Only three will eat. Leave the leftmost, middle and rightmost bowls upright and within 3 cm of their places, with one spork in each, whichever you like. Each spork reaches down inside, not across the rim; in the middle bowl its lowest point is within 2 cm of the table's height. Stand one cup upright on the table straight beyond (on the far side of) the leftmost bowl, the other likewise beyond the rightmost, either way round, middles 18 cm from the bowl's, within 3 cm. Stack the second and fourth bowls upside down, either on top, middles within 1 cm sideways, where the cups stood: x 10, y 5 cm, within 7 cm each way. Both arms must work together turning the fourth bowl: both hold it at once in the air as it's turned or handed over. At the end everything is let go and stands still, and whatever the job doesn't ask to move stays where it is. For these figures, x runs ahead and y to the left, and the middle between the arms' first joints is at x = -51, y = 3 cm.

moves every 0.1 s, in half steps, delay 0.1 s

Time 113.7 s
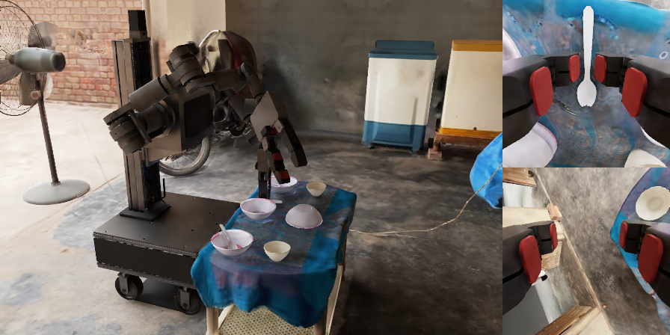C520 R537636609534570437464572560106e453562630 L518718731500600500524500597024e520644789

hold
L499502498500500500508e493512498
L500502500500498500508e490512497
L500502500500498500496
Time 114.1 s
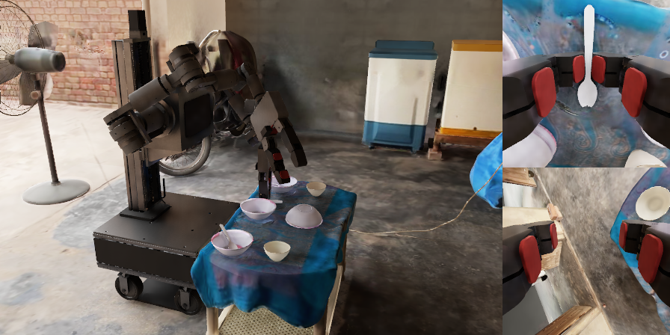C520 R537636609534570437464572560106e453562630 L518719731500600500524500597012e520645788

L500502500500500500489
hold
hold
hold
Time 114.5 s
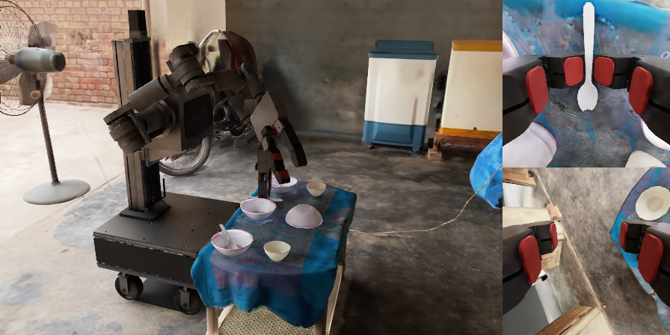C520 R537636609534570437464572560106e453562630 L518719731500600500524500597002e519645788

hold
hold
L500494500
L500488500
L500480500
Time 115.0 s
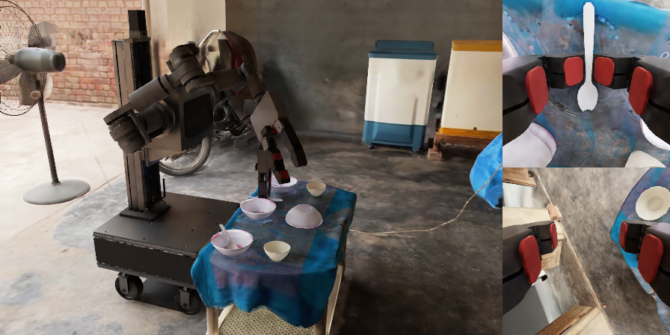C520 R537636609534570437464572560106e453562630 L518719731500600500524500597002e519645788

L500474500
L500472500
L500472500
L500484500e515480505
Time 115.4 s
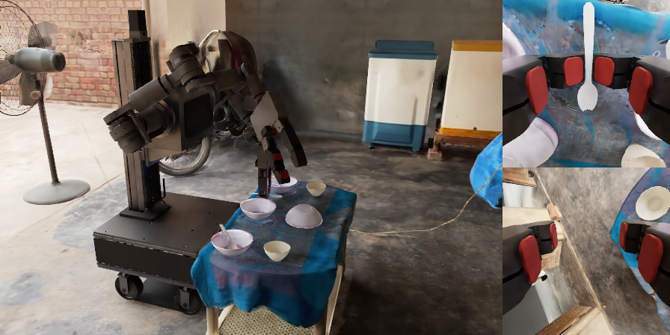C520 R537636609534570437464572560106e453562630 L518714731500600500524500597002e520643786

L500484500e517476507
L500476500
L500480500
L500480500
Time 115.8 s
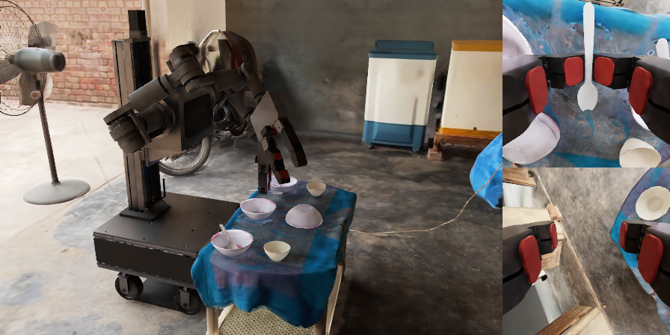C520 R537636609534570437464572560106e453562630 L518710731500600500524500597002e522638786

L500476500
L500482500e515474507
L500480500e518470509
L500474500
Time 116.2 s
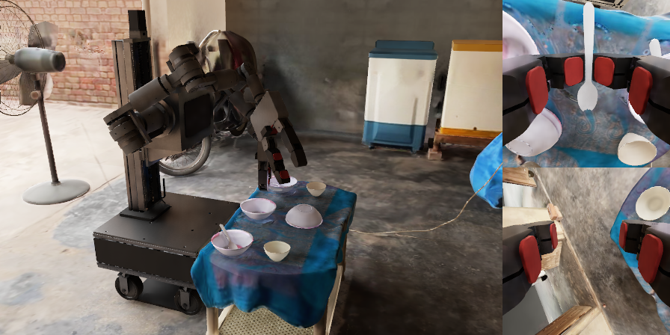C520 R537636609534570437464572560106e453562630 L518705731499600500524500597002e524635786

L500482500
L500482500
L500474500e511474502
L500480500e513476506
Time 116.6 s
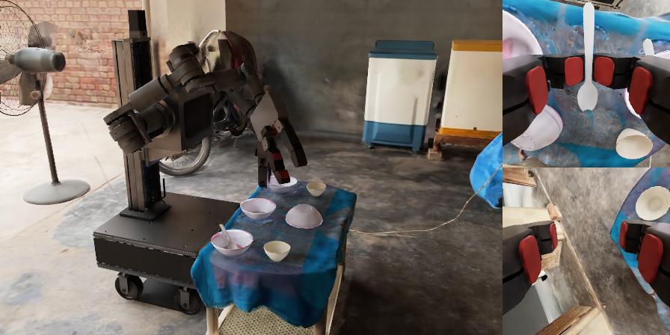C520 R537636609534570437464572560106e453562630 L517701731499600500524500597002e525631785

L500492500
hold
hold
hold
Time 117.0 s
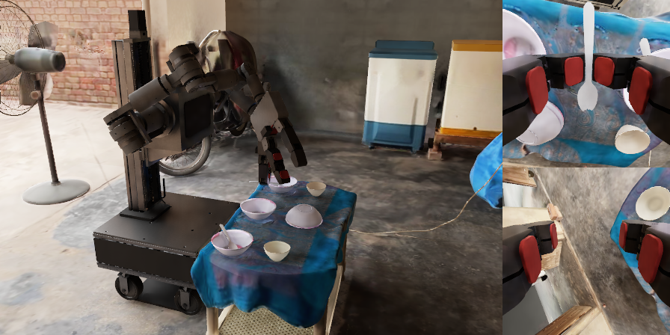C520 R537636609534570437464572560106e453562630 L518699731500600500524500597002e526628785

L493500487497494503498e500500500
L478500455493476511498e497498492
L460498417489452523498e494492483
L447492381486434533498e492488477
L445482363486426539498e491486474
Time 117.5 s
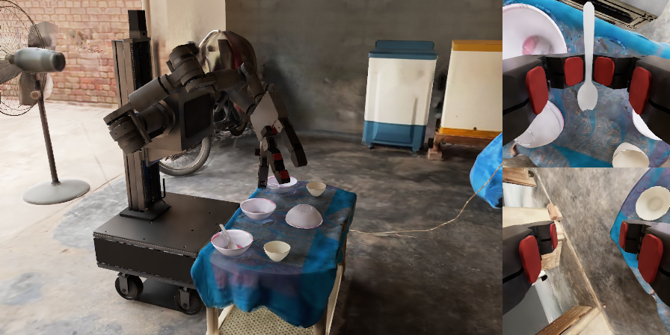C520 R537636609534570437464572560106e453562630 L512699719489599493499507600002e525627783

L449474357488424543498e488486472
L459470368491430541498e489486474
L471472394495444534498e490488478
L483480434497466520498e493492486
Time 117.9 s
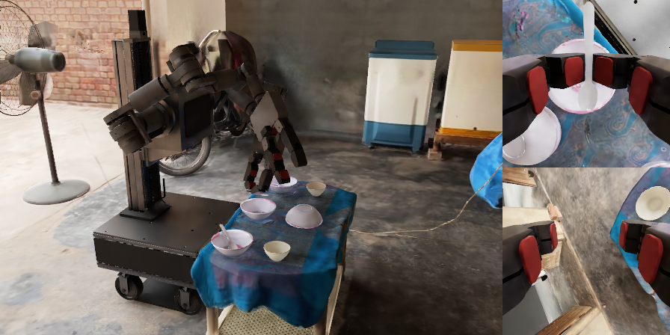C520 R537636609534570437464572560106e453562630 L503694692469592475447505585002e524625779

L493492473499488509498e498496494
L498498494
hold
hold
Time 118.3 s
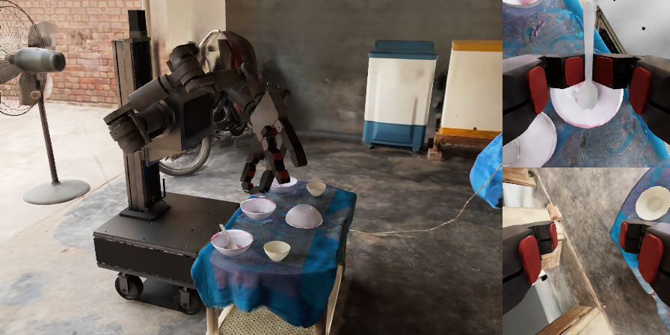C520 R537636609534570437464572560106e453562630 L501693686466589471438502579002e523624777

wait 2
L500512500
L503524501
L502522499
L503522501
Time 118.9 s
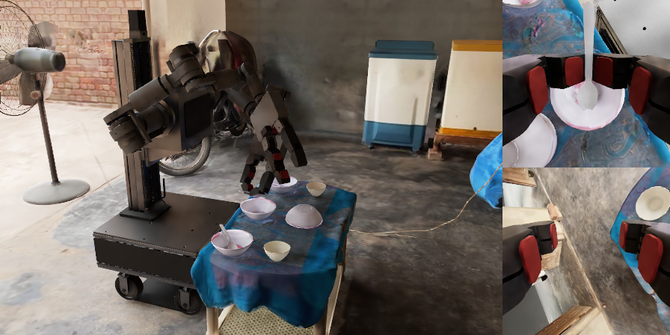C520 R537636609534570437464572560106e453562630 L501694685465589471438502579002e523625777

L501526502501500497498e506502511
L501522502e508498510
L500522500
L502524499
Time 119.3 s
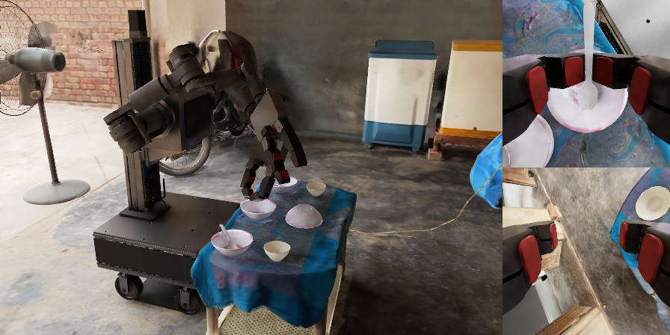C520 R537636609534570437464572560106e453562630 L501700686467590472439502579002e523626779

L502520499
L503522501
L502526499
L500520500
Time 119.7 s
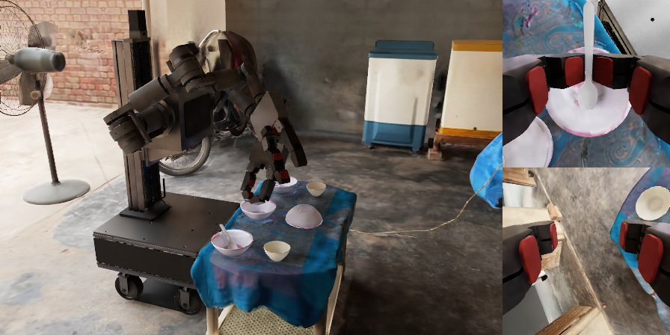C520 R537636609534570437464572560106e453562630 L502704685466590471438502579002e523629780

L500514500
L500514500
L503506501502500499523
L503498503502500499523
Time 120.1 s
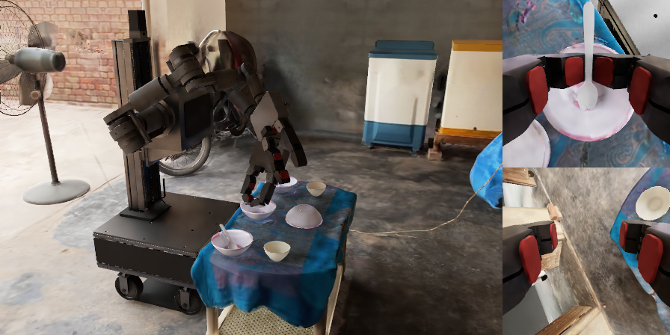C520 R537636609534570437464572560106e453562630 L502707686466590471438502579002e523630780

L506488504500500500532
L506482504500500500505
L506478506500500500523
L509476507500500500540
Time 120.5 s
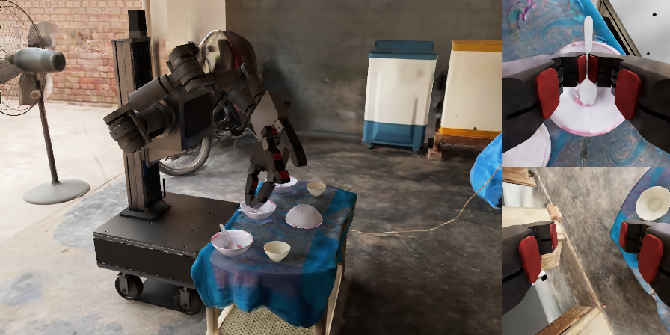C520 R537636609534570437464572560106e453562630 L503705687467590472438502579034e523629780

L509476507500500500540
L509476507500500500540
L510476509500500500528
L509474507500500500538
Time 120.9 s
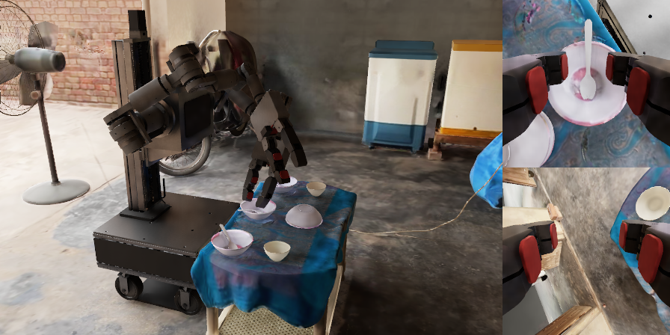C520 R537636609534570437464572560106e453562630 L504700688467590472439502579084e524626780

L506486504500500500514
L503484501
L500476500
L500480500
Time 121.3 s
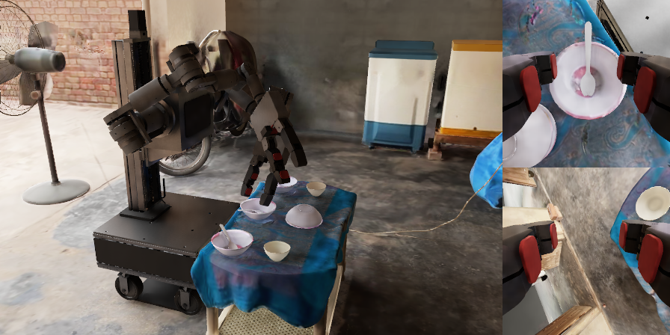C520 R537636609534570437464572560106e453562630 L506696689467590472439502579106e525623781

L500480500
L500476500
L500480500
L500480500
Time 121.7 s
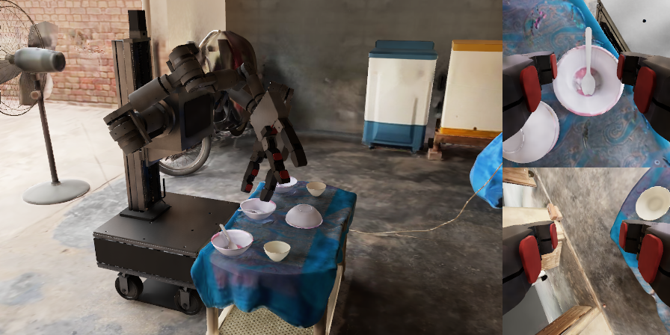C520 R537636609534570437464572560106e453562630 L506691689467590472439502579106e525620780

L501476502
L500482500
L500480500
L500474500
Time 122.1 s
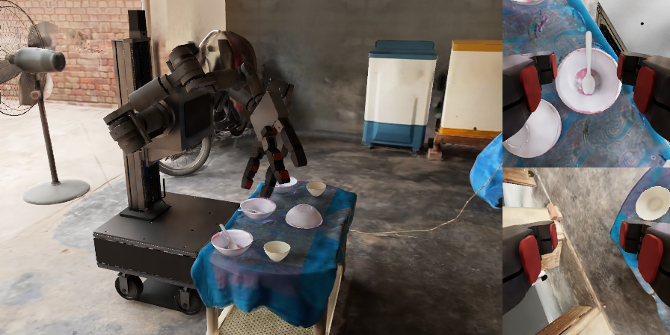C520 R537636609534570437464572560106e453562630 L506687689467590472439502579106e526618779

L500480500
L500492500
hold
hold
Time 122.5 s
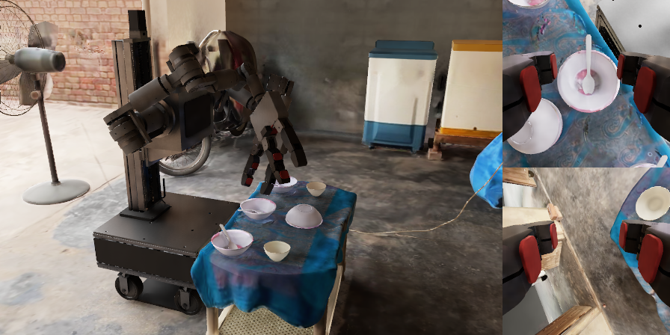C520 R537636609534570437464572560106e453562630 L506684689467590472439502579106e526615780

hold
L502486516e505500509
L509452556498506501500e517494530
L523416600496510499500e528486554
L535402630495512493500e530480566
L539416626497512491500e526480561
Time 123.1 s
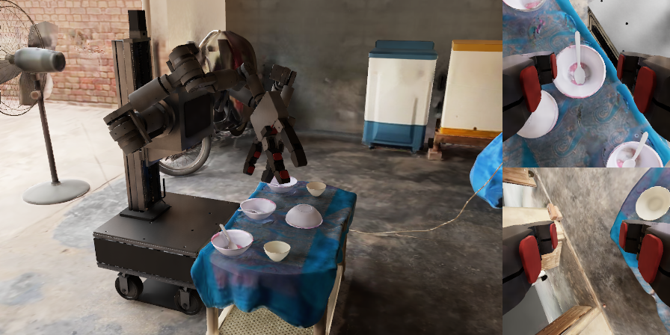C520 R537636609534570437464572560106e453562630 L509672703466590472443504582106e529614786

L529448587497508492500e515486541
L513480538e507496519
L501496508
hold
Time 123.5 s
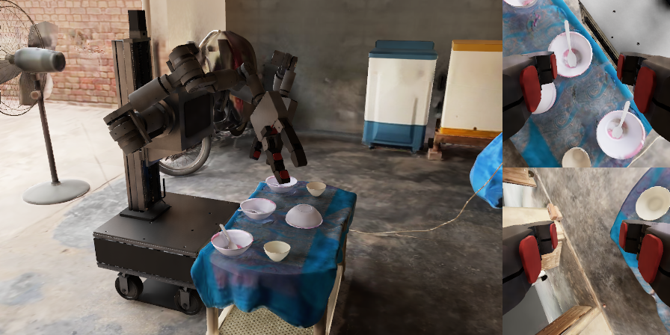C520 R537636609534570437464572560106e453562630 L514663718469591471446508584106e532612794

hold
hold
hold
hold
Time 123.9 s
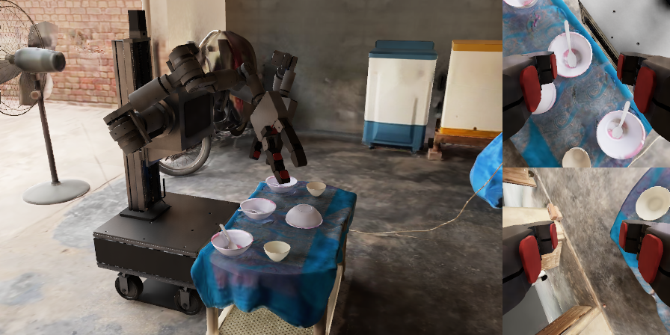C520 R537636609534570437464572560106e453562630 L514663718469591471446508584106e532612794

hold
hold
hold
hold
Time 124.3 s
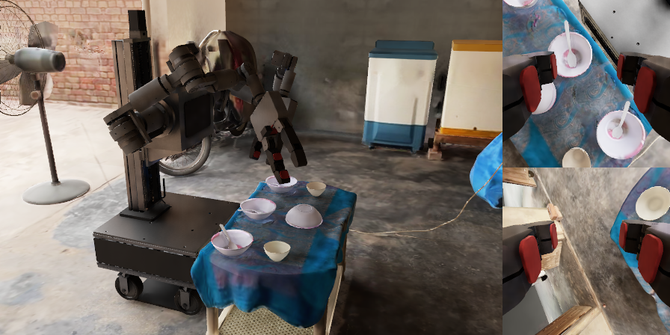C520 R537636609534570437464572560106e453562630 L514663718469591471446508584106e532612794

hold
hold
hold
hold
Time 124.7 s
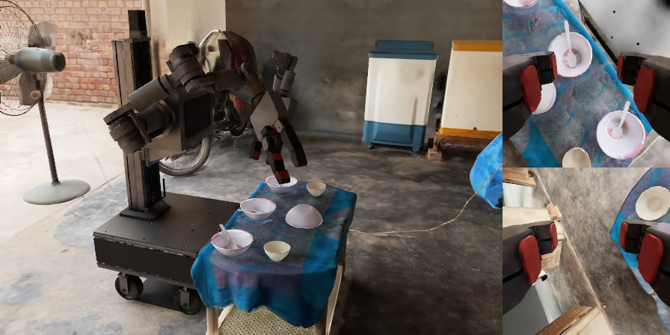C520 R537636609534570437464572560106e453562630 L514663718469591471446508584106e532612794

done
